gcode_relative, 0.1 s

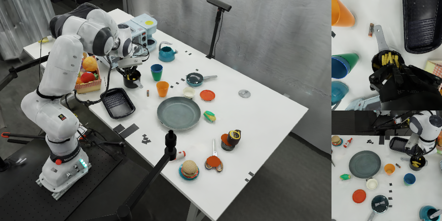R 608 184 77, -2 2 -100, -81 59 3, 11. Camera -273 -717 1110, 56 39 -74, 57 -82 0

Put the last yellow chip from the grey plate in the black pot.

G91 G1 X0.2 Y0.3 Z0.2 A0.0 B0.0 C0.0 S0.0
